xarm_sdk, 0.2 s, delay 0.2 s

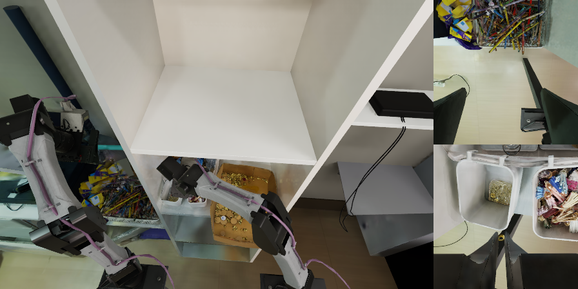R 276 161 153, 46 27 -85, 4 -96 -28, 7. L 273 447 351, 50 3 -86, 0 -100 -3, 87. Camera -93 0 899, 64 3 -77, 7 -100 2
right.set_servo_cartesian([276.1, 160.8, 153.2, -161.5, -26.8, -5.9])
right.set_gripper_position(69)
left.set_servo_cartesian([273.3, 447.4, 351.4, -177.7, -30.3, -1.1])
left.set_gripper_position(850)

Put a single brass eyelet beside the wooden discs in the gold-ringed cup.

right.set_servo_cartesian([301.0, 204.9, 123.7, -155.6, -15.3, -16.5])
right.set_gripper_position(13)
left.set_servo_cartesian([273.4, 447.4, 351.6, -177.6, -30.3, -1.1])
